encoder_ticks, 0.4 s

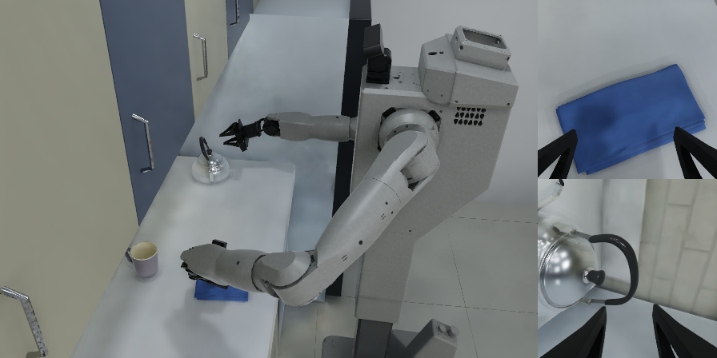R joints 0 -42 1 88 53 8 17, 670 -482 188, 93 10 -35, 34 11 94, 41. L joints 58 53 -89 -83 21 1 56, 537 198 69, -13 -54 -83, -97 24 0, 88. Torso joints -85. Base. Camera 162 1419 1325, 14 -81 -56, -99 -17 0
2051,1571,2056,3049,2647,2141,2243,41,2708,2653,1031,1099,2284,2054,2690,88,-85,0,0,2048

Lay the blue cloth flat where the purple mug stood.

2051,1571,2056,3049,2647,2141,2243,41,2707,2653,1029,1100,2281,2051,2691,90,-85,0,0,2048
